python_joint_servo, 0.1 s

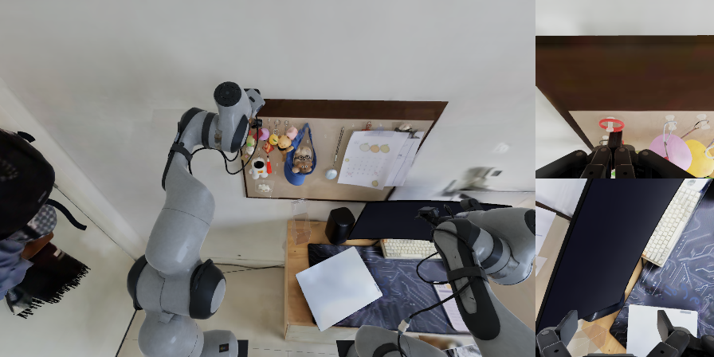R joints -17 -50 -15 -144 4 120 34, 356 -494 449, 49 1 -87, -79 -42 -45, 90. L joints 7 4 -23 -73 11 120 -13, 698 166 678, 70 -4 -71, -6 -100 0, 3. Camera -63 75 1153, 70 1 -71, 0 -100 -2
right.servo_j([-0.296, -0.881, -0.257, -2.507, 0.074, 2.089, 0.596])
right.gripper.move(0.090)
left.servo_j([0.129, 0.070, -0.394, -1.277, 0.191, 2.098, -0.224])
left.gripper.move(0.003)

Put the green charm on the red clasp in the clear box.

left.servo_j([0.126, 0.085, -0.396, -1.237, 0.195, 2.071, -0.220])
left.gripper.move(0.000)
